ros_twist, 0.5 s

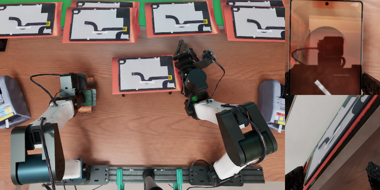R 461 -136 204, 100 6 -2, 2 -60 -80, 72. L 323 283 33, 44 2 -90, 3 -100 0, 77. Camera 24 29 910, 33 0 -94, 1 -100 0

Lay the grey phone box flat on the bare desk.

right_twist: {linear: {x: 0.124, y: 0.014, z: -0.002}, angular: {x: 1.02, y: 0.06, z: -0.01}}
right_gripper: {position: 0.062}
left_twist: {linear: {x: -0.001, y: -0.001, z: -0.024}, angular: {x: -0.01, y: 0.01, z: 0.02}}
left_gripper: {position: 0.092}
